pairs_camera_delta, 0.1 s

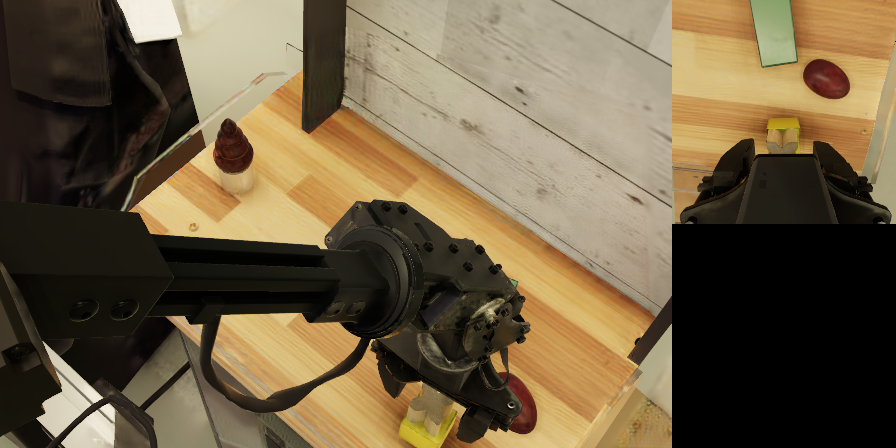R 65 116 552, 0 54 84, 83 47 -30, 45. Camera 587, 0 -54 -84

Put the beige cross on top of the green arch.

position x=-2 y=+3 z=+5 rotation rx=-0.1 ry=-0.4 rz=+0.2 grip=+1
